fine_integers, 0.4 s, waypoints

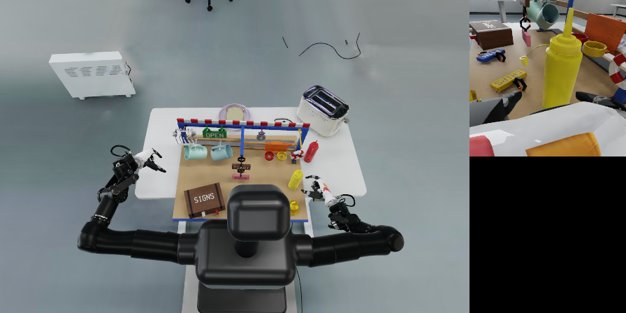R 376 -305 115, 38 89 -25, 92 -38 7, 64, tips -46 105 190, -50 193 197, -51 123 149, -71 125 142, -93 128 136. L 382 373 270, 4 -73 -68, 85 38 -37, 90, tips -1 110 174, -4 222 177, 17 140 131, 32 150 122, 53 158 115. Camera -172 33 1299, 51 1 -86, 3 -100 0
37610,-30526,11458,-16960,-12076,-13726,6440,-4592,10506,18958,-5000,19260,19727,-5114,12314,14863,-7143,12450,14195,-9271,12812,13576,38150,37263,26977,12229,22419,-9473,9042,-145,11030,17444,-407,22175,17704,1657,14015,13124,3193,14953,12164,5254,15840,11511

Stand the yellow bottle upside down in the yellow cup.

39429,-30267,8991,-16896,-10715,-14186,7180,-4589,10534,18956,-5004,19232,19734,-5114,12314,14863,-7143,12450,14194,-9271,12811,13576,38146,37265,26957,12249,22422,-9451,9297,-144,11054,17445,-392,22141,17723,1656,14015,13124,3193,14953,12164,5252,15838,11506
